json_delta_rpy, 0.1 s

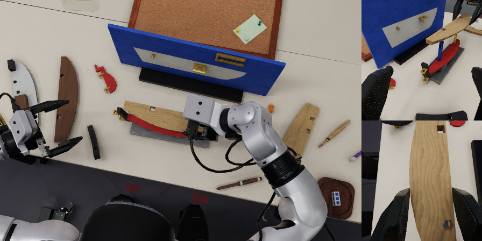R 296 -28 135, 1 71 -70, 100 -2 -1, 43. L 245 216 160, 59 -78 -21, -80 -60 0, 81. Camera 82 -54 940, 26 5 -96, 20 -98 0

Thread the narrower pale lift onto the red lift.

{"right": {"position": {"x": 0.4, "y": -0.7, "z": -5.0}, "rotation": {"roll": -0.2, "pitch": -0.1, "yaw": -0.3}, "grip": 0.00}, "left": {"grip": 1.00}}
